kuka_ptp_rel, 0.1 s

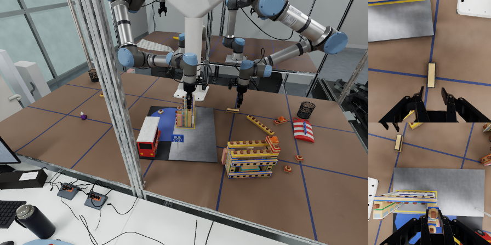R joints 31 -21 72 -101 111 -37, 475 106 177, -1 0 -100, 98 22 -1, 31. L joints -12 -71 -126 -118 -98 2, 194 410 67, 0 0 -100, -100 -8 0, 54. Camera 1442 365 842, -75 -23 -62, -29 96 0

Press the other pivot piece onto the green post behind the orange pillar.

R: PTP_REL {A1 -0.02, A2 -0.14, A3 0.15, A4 0.13, A5 -0.02, A6 -0.04}
R: GRIP(0.0)
L: GRIP(53.5)
